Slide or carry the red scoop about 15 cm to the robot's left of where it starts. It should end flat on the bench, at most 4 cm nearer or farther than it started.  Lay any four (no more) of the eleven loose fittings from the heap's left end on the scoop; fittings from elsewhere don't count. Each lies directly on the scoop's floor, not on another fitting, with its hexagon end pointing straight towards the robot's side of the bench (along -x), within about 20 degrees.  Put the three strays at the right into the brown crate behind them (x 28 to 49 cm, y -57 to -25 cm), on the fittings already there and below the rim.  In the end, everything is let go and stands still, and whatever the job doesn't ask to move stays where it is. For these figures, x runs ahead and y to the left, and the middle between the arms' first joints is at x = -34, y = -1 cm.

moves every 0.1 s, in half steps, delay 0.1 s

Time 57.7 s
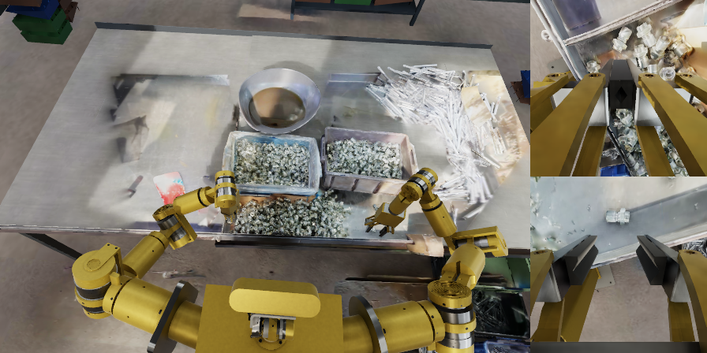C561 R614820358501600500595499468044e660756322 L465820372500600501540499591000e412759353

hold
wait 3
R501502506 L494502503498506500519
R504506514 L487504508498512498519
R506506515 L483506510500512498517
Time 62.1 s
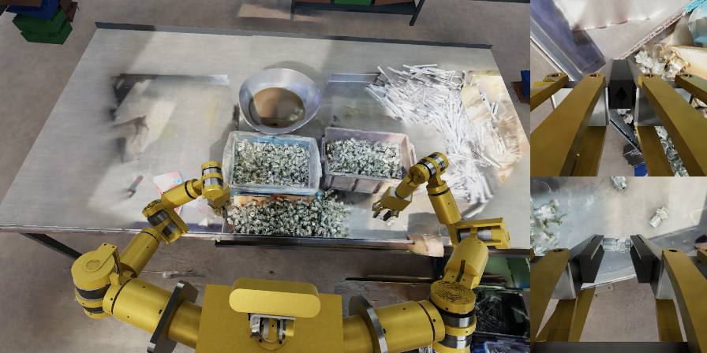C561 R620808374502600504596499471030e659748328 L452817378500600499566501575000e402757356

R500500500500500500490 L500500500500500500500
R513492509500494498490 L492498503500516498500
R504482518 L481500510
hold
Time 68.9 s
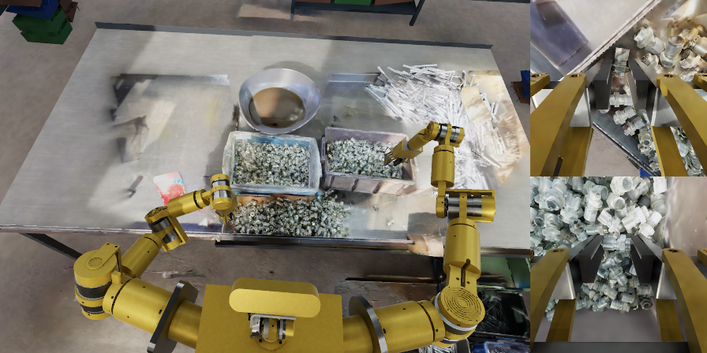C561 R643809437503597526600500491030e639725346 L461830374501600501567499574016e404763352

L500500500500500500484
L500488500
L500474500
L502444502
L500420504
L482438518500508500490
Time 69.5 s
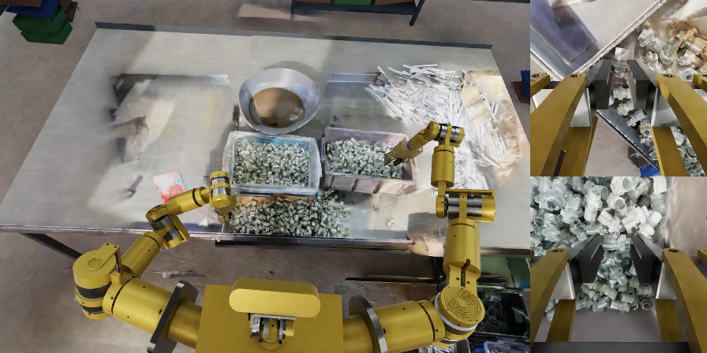C561 R643809437503597526600500491030e639725346 L460824373500600499567501575016e404760354

L463466528500516498490
L421486547502524500490
L388496563502534500490
L371500573500536502490
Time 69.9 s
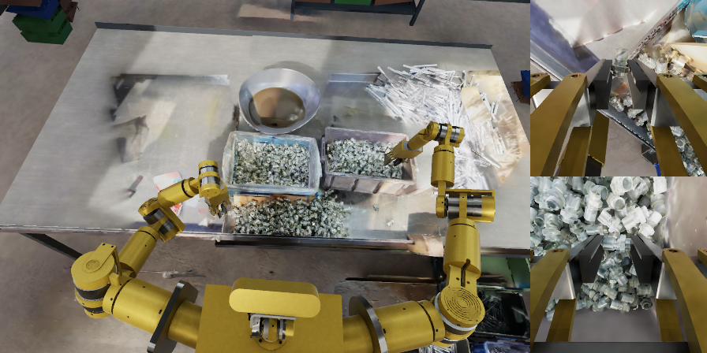C561 R643809437503597526600500491030e639725346 L449817380500600500578500562016e397756357

L364500576500536502490
L362498576500536500490
L362498576500536500490
L361498574502536502490
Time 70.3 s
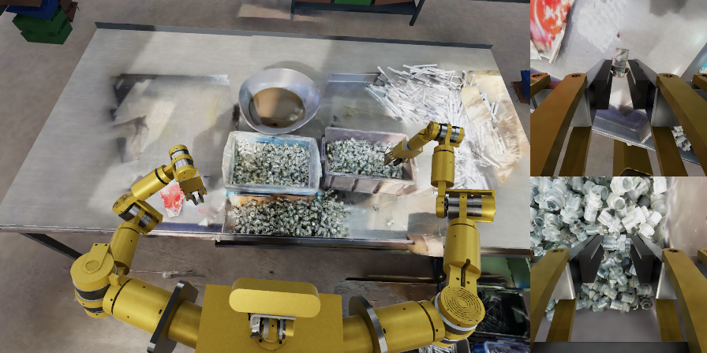C561 R643809437503597526600500491030e639725346 L423817395500600499594500534016e376752359

L363498574502534502490
L365498571500534502490
L367496569500534500490
L394508556500528500490
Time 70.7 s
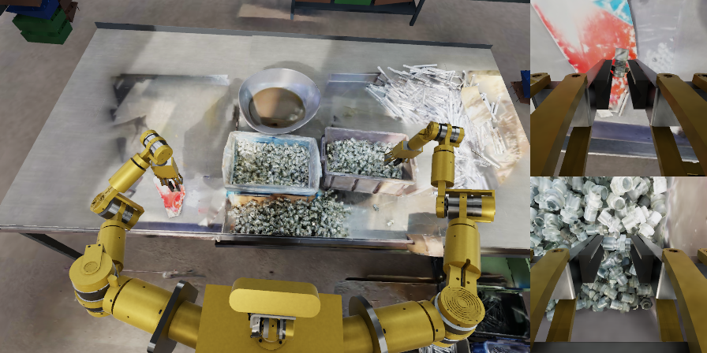C561 R643809437503597526600500491030e639725346 L396817410500600500600500504016e362746358

L418520543500518502490
L456540523500510502490
L481556508
L494548499
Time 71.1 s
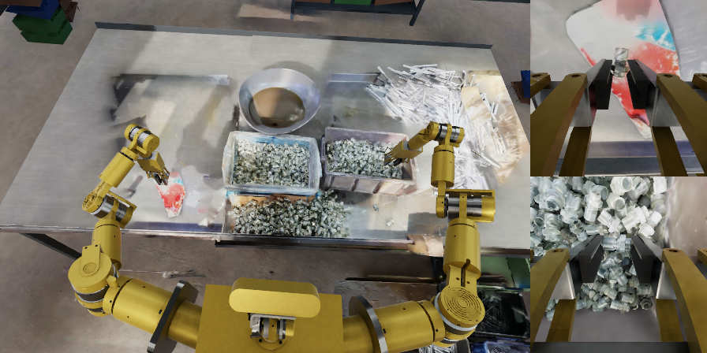C561 R643809437503597526600500491030e639725346 L382822418500600501600500492016e358743357

L497530494
L500512498
L500504498
hold
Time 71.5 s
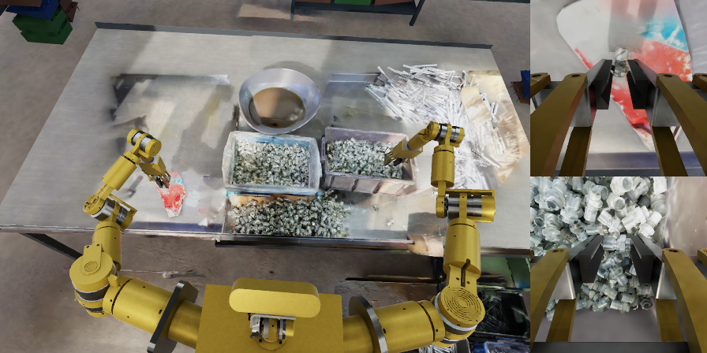C561 R643809437503597526600500491030e639725346 L382828418499600501600501492016e358745356

hold
R500502500 L500502500500492498490
R500504500 L500504500500482498490
L500502500500488500490
R500504500 L500502500500490500490
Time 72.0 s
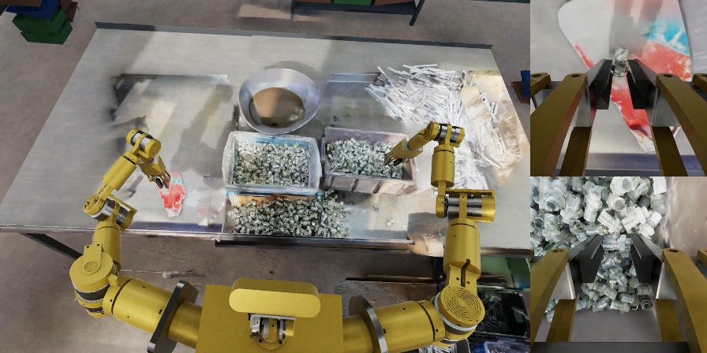C561 R643809437503597526600500491030e639725346 L382828418500600500600500499016e358745356

R500504500 L500504500500486498490
L500504500500492498490
R500504500 L500504500500496500490
R500506500 L500504500
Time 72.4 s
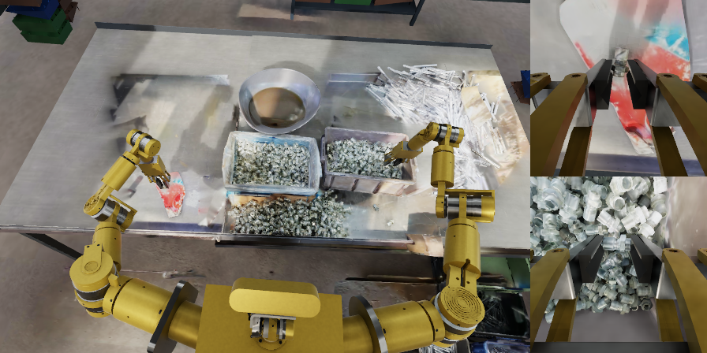C561 R643810437503597526600499491030e639725346 L382829418500600500600500506016e358746356

hold
R500502498 L500502498
R500504500 L500504500
hold
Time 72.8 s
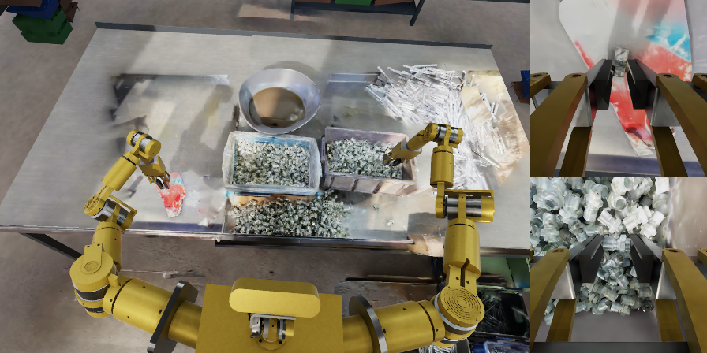C561 R642811438503597526600499491030e639726346 L382829418500600500600500507016e358746356

R500504500
R500504500
hold
hold
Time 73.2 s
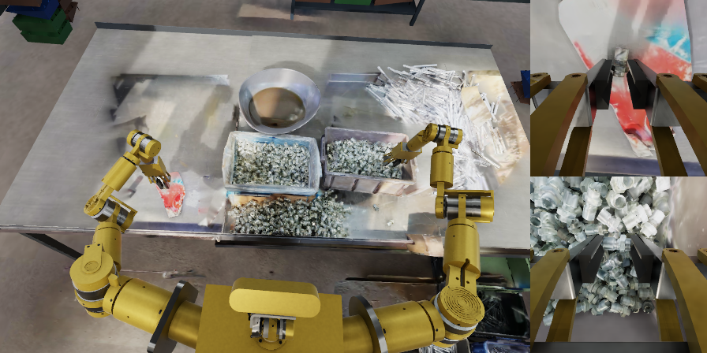C561 R643811437503597526600500491030e639726346 L382830418500600500600500507016e358746356

R500504500
hold
R500504498
R500504500
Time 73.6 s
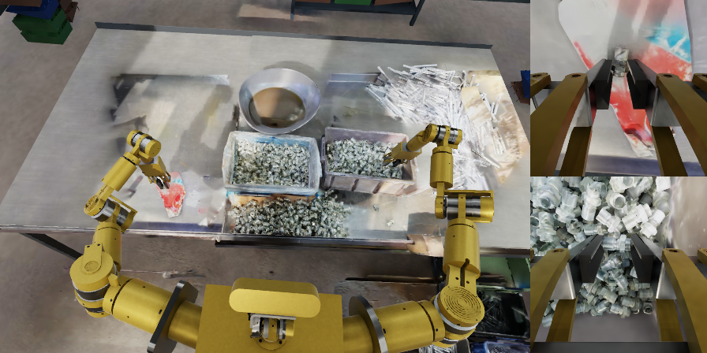C561 R643812438503597526600499491030e639726346 L382830418500600500600500507016e358746356

R502504500
R500500500
hold
R500498500
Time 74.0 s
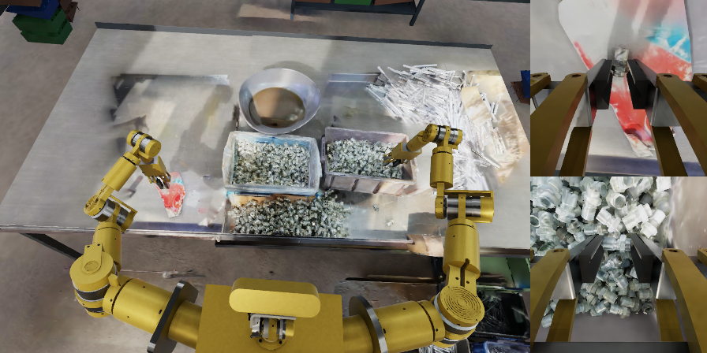C561 R643812438503597526600500491030e639726346 L382830418500600500600500507016e358746356

R500498498
hold
hold
hold
hold
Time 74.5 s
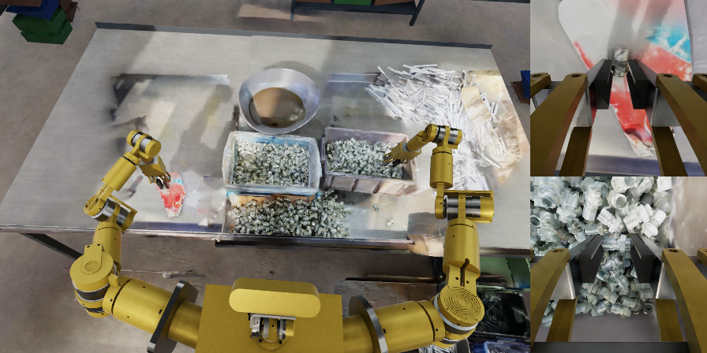C561 R642812438503596526600499491030e639727346 L382830418500600500600500507016e358746356

R500500500500500500514 L500500500500500500514
R500500500500500500510 L500500500500500500509
R500500500500500500509 L500500500500500500508
hold
hold
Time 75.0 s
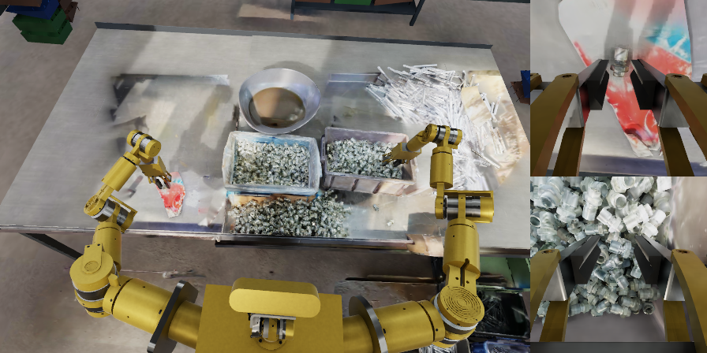C561 R642812438503596526600499491038e639727346 L382830418500600500600500507024e358746356

hold
hold
R502492500 L500488500
R502486500 L500476500
R500456496 L508446497
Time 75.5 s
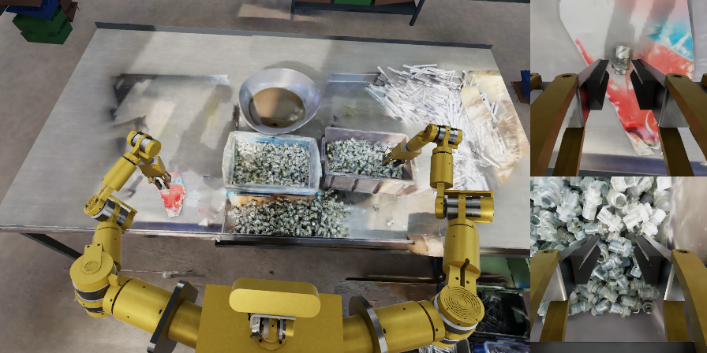C561 R642811437503597526600500491038e639726346 L381829417500600500600500507024e358746356

R497430494 L515422492
R493412477498496500500 L547440473502506500500
R485404455494494501500 L575466453502510500500
R482422426490492499500 L599488433500512500500
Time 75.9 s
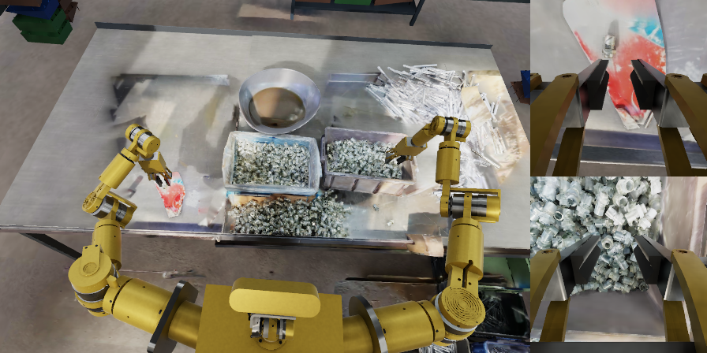C561 R641797432502597523600500493038e642723345 L388817413500600501600500505024e359743357

R473440404488490497500 L612500421500514500500
R476472392486490498500 L617504415500516500500
R473492388486488498500 L617502415500514500500
R473516386484488498500 L621502414500516498500
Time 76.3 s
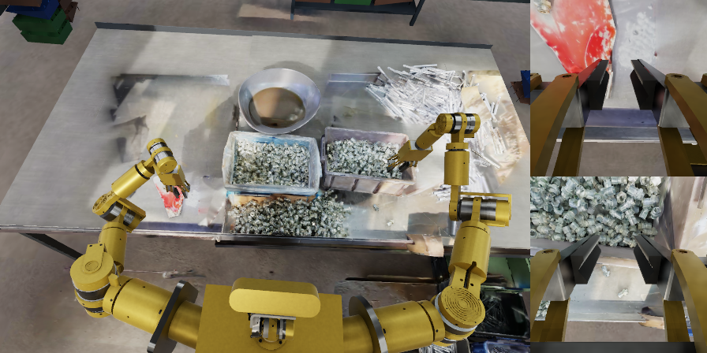C561 R634787412501599514600499500038e648724342 L410816397500600501600500498024e366749357

R473528386484488498500 L621500414500516498500
R477550400486490500500 L621500414500514500500
R481568416490492499500 L623500414500516500500
R490582445492494499500 L623500414500516500500
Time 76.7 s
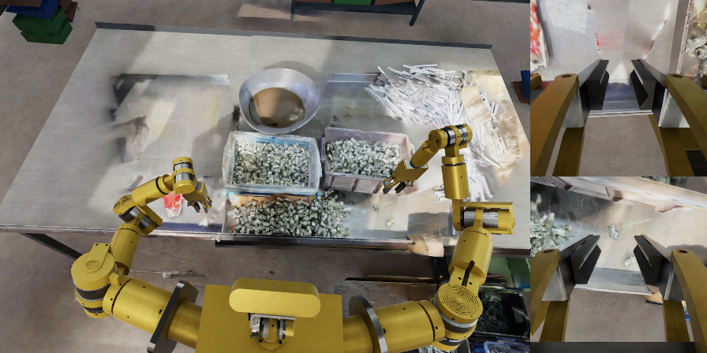C561 R627793390500600504600500508038e655732337 L435816380500600501599500489024e381754358

R498586468494496499500 L621500414500516500500
R500584484 L608500422500514498500
R501584492 L595500431500512498500
R501570494 L561506455500508500500
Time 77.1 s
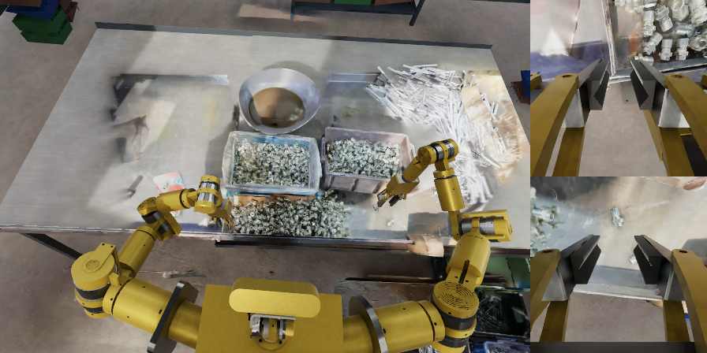C561 R626810385500600501600500510038e657742332 L457816363500600500598500480024e399756357

R501558492 L534512476
R502534496 L511518491
R502518496 L502522498
R500506500 L500514500
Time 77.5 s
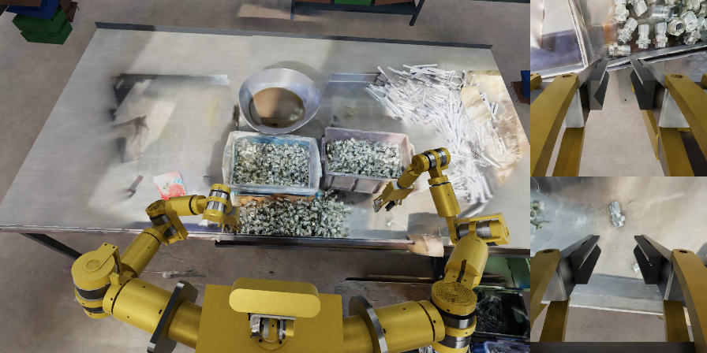C561 R626820384500600500600500510038e658746330 L464819358501600500597499478024e406757356

L498504500
hold
hold
R499504506500492500500 L501504506500496500512
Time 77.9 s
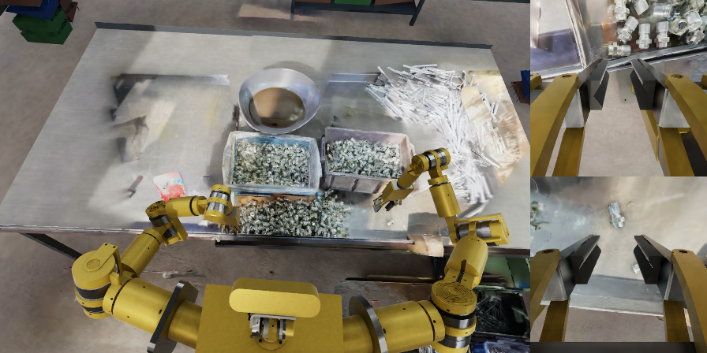C561 R626820384500600500600500510038e658746330 L464820358500600500598500478024e405757355

R497506512500484500500 L502506514500490500512
R496508517500480500500 L502508516500488500509
R496508517502480500500 L502510516500488500500
R496508515502482500500 L500510516500488500500
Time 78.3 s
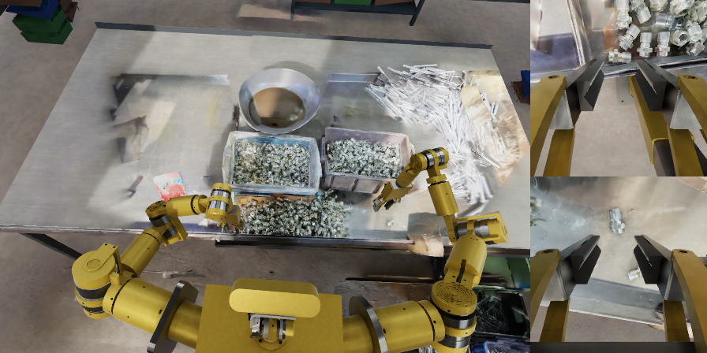C561 R626822386501600500598499522038e657746330 L464821361501600500599499484035e405758355

R498510514500482500500 L500512514500488500500
R498512514500484500500 L499514508500492500500
R495512513500486502500 L498518502
R497514506500492502500 L500518500
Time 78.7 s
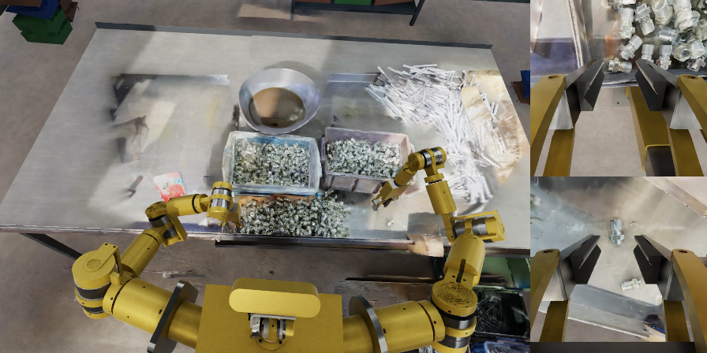C561 R626824389501600501594499534038e655746331 L465824363501600500600499491035e405758355

R498516502 L500516500
R500514500 L498512500
R500512500 L498510500
R498512500 L498508500
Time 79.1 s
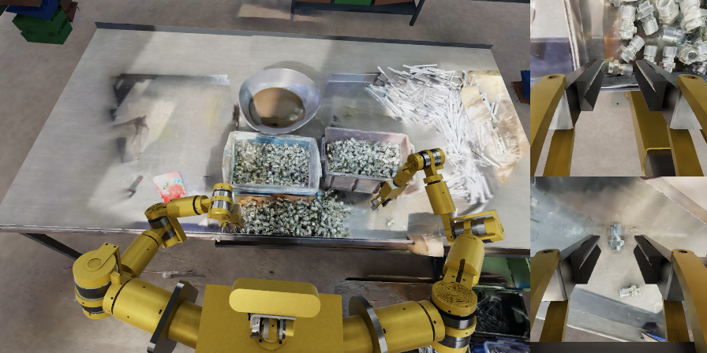C561 R626826390500600501593500536038e655747331 L465826363501600500600499491035e404760354

R498514498 L498508500
R500514498 L500508500
R500512498 L500508500
R500512500 L500510498
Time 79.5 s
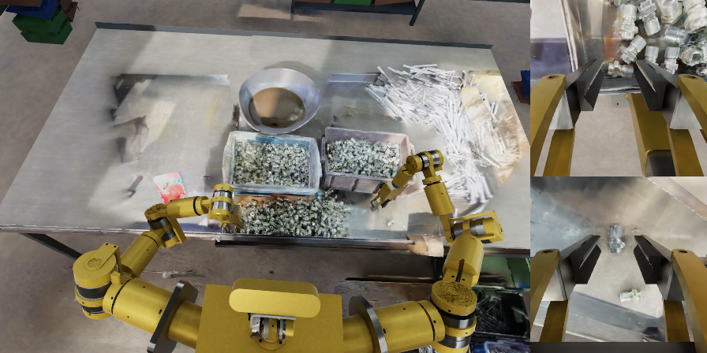C561 R626829390500600501593500536038e655748331 L465828363501600500600499491035e404760354

R498512500 L498510498
R498508498 L498510500
L498512500
L500508500
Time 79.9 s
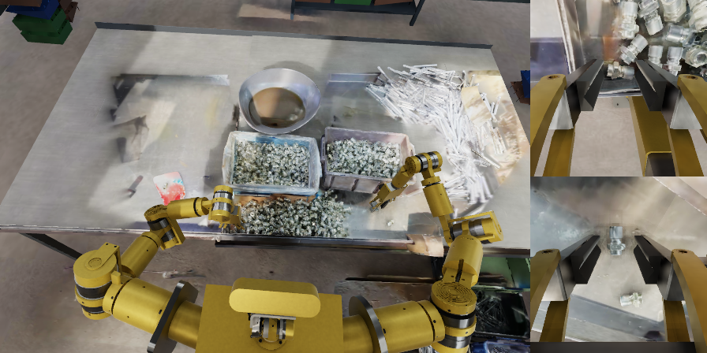C561 R626831390500600501593500536038e655749330 L465830363501600500600499491035e403761353

hold
hold
hold
hold
R500500500500500500461 L500500500500500500465
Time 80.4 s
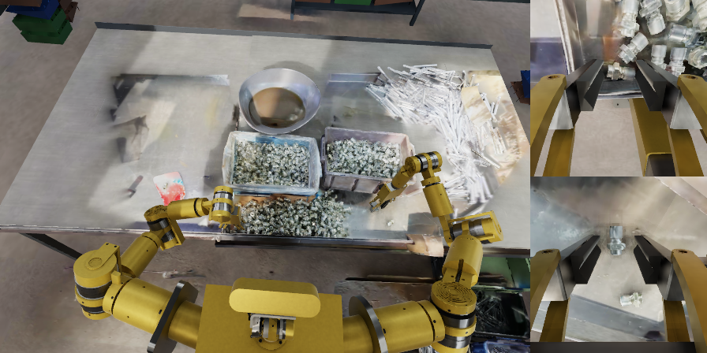C561 R626831390500600501593500536038e655749330 L464831363501600500600499491035e403762353

R500500500500498500461 L500500500500500500465
R500500500500500500473 L500500500500500500469
R500500500500500500484 L498500500500500500469
R500500500500500500484 L500500500500500500469
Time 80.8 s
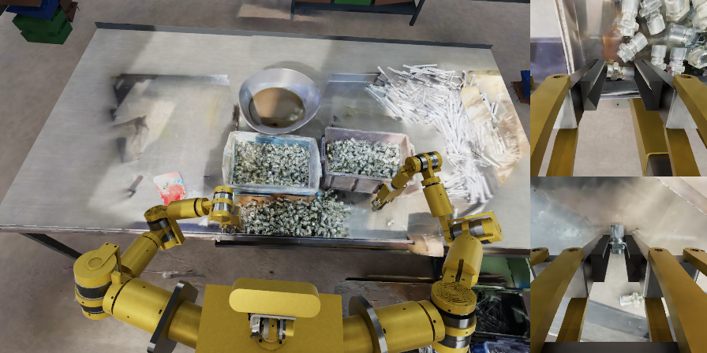C561 R626831390500600501593500536016e655749330 L464831363501600500600499491031e403761353

R500500502500500500484
R500494500 L500488500
R500488500 L498476500
R500462502 L500448500
R500438502 L502422502
R501418506 L492436515500490500490
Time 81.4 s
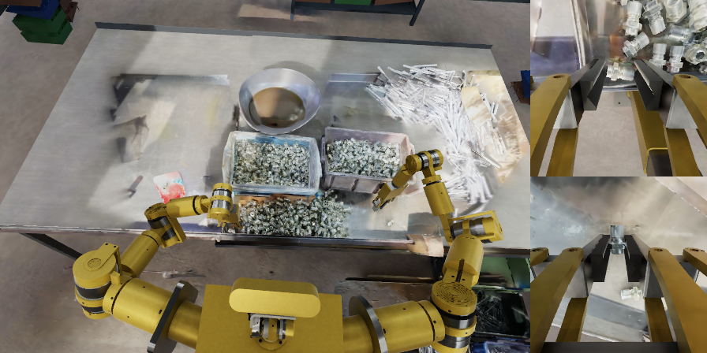C561 R626826390500600500593500537016e655747331 L463824363499600500600501491031e404759354

R503408506 L477458527500480500490
R501404506 L443482551500460500490
R501404506 L417494572502442500490
R500404514 L395500584500432500490
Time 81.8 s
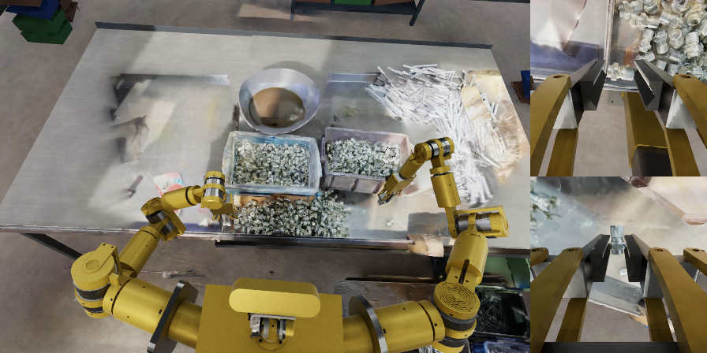C561 R626808389500600500593500537016e654739335 L456816370500600500599500513031e400755357

R500404522504504500490 L389500589500430500490
R501416546508512501490 L385502589500426500490
R505430566512518503490 L387500589500426500490
R506458590514524502490 L387500589500426500490
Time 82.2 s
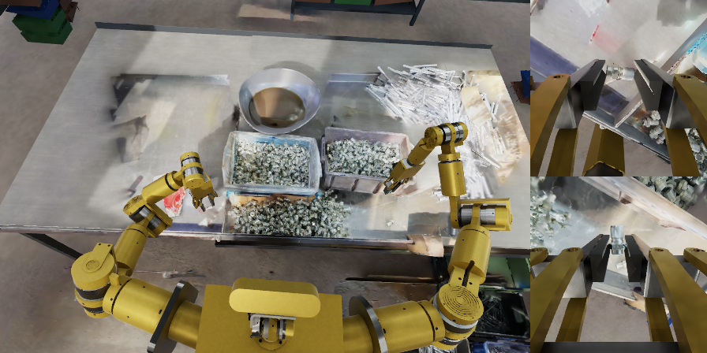C561 R627791396501600503595498531017e651729340 L434816388500600500579500561031e385755358

R508480608516528502490 L387500589500426500490
R506502610517530504490 L387498589500428500490
R506516610519532504490 L387498589500428500490
R507540598516528502490 L391496587500428500490
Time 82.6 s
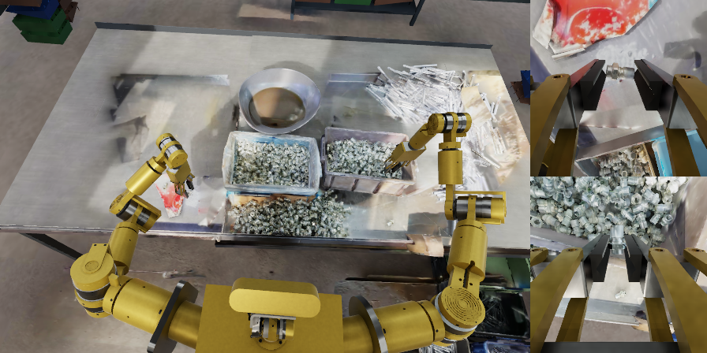C561 R630789418501599516600497509016e644724344 L411817407500600500537500593031e375751359

R506556586512524503490 L396496582500432500490
R502566558508518503490 L424510561500450500490
R496572535504510502490 L448522542500466500490
R499564512 L476542519500484500490
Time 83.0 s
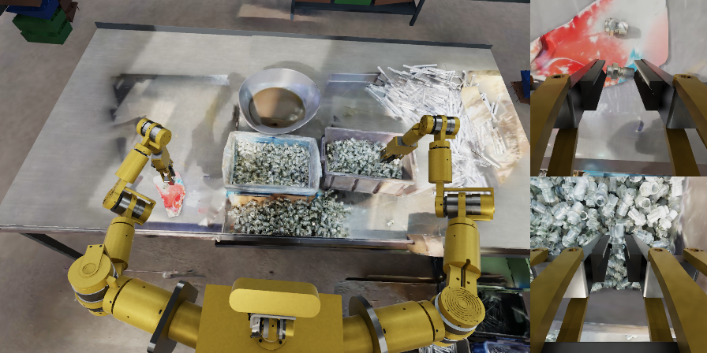C561 R632800435503597525600499493016e638725346 L392819422500600500495500600031e372745361

R498552500 L492554505
R502532498 L498544496
R500516498 L498528496
R500506498 L500512498
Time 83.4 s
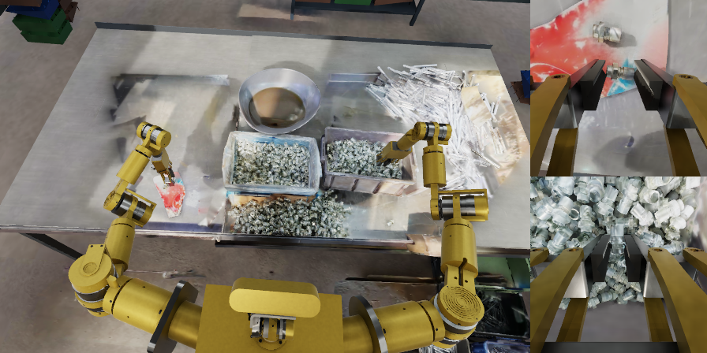C561 R632808436504597525600498492016e636729346 L391826424501600501490499600031e372747360

hold
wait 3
L500502500
R500504500 L500504500500498500490
hold
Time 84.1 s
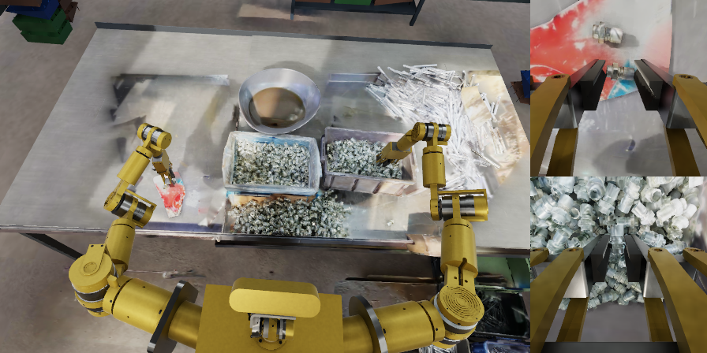C561 R632809436503597525600498492016e636729346 L391828424501600501490499600031e372747360

R500504500 L500504500
L502504500
R500502500
R500504500 L500502500
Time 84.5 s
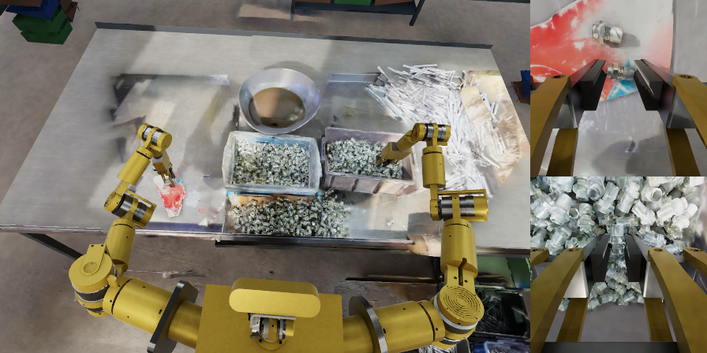C561 R632809436504597525600498492016e636730346 L391828424501600501490499599031e372748360

R502506500 L500504502
R500504500 L500504500
R500502500 L500504500
R500504500 L500506500
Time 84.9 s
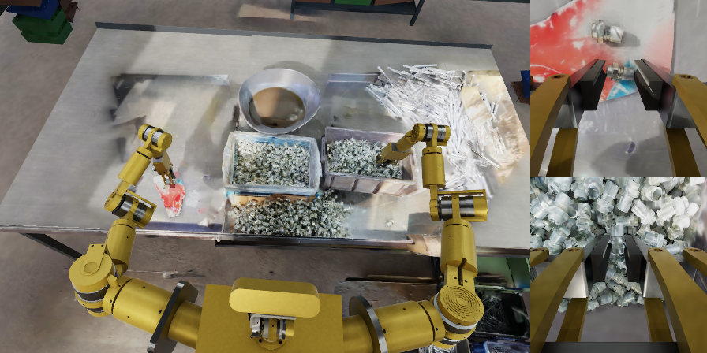C561 R632810436504597525600498492016e636730346 L391829424501600501490499599031e373748360

hold
R500504500
R500504500
hold
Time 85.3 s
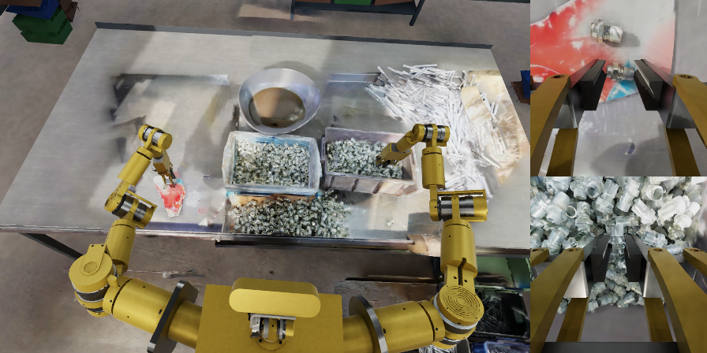C561 R632811436504597525600498492016e636730346 L391829424501600501490499599031e373748360

R500502500
R500500500
hold
R500498500
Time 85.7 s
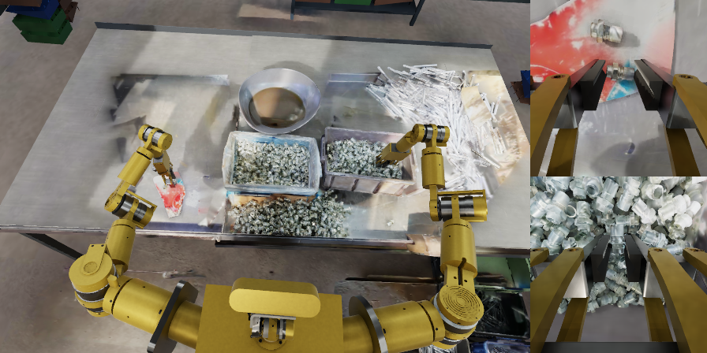C561 R632811436504597525600498492016e636730346 L391829424501600501490499599031e373748360

R500500500
R500500500500500500514 L500500500500500500514
R500500500500500500510 L500500500500500500509
R500500500500500500509 L500500500500500500508
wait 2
